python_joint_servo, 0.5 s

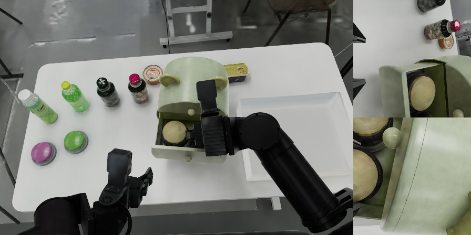R joints -30 -12 34 -89 -86 61 -71, 454 -42 160, 38 4 -93, 10 -99 0, 73. L joints -7 57 -50 -129 69 22 53, 340 147 173, 67 -14 -73, -21 -98 0, 49. Camera 150 -1 909, 43 5 -90, 0 -100 -6
right.servo_j([-0.520, -0.208, 0.594, -1.557, -1.504, 1.070, -1.247])
right.gripper.move(0.073)
left.servo_j([-0.131, 1.000, -0.865, -2.253, 1.199, 0.390, 0.922])
left.gripper.move(0.049)

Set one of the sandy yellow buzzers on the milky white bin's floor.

right.servo_j([-0.521, -0.207, 0.595, -1.556, -1.504, 1.070, -1.249])
right.gripper.move(0.088)
left.gripper.move(0.050)
